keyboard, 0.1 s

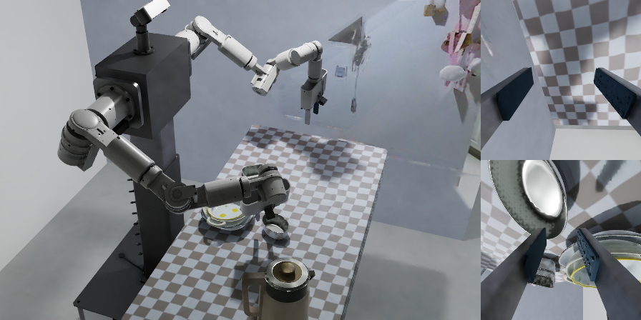R 77 1203 1431, 0 90 44, -92 17 -35, 34. L 289 1119 1952, 4 99 16, -51 16 -84, 69. Camera 1280, 0 56 83, 100 0 0

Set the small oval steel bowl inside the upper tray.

R> s1
